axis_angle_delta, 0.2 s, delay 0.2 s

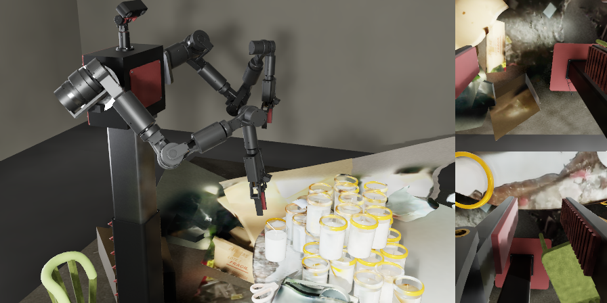R 514 -100 117, 17 1 -99, 1 -100 -1, 38. L 369 463 252, -2 -2 -100, 4 -100 2, 86. Camera 981 -1740 959, -32 88 -34, 94 34 0

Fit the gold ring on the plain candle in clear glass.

right position: 0.9 1.7 -1.2; rotation: -0.56 -0.53 -0.63 0.9; gripper: 3.8
left position: 0.0 0.0 0.0; rotation: 0.07 -0.91 0.41 0.1
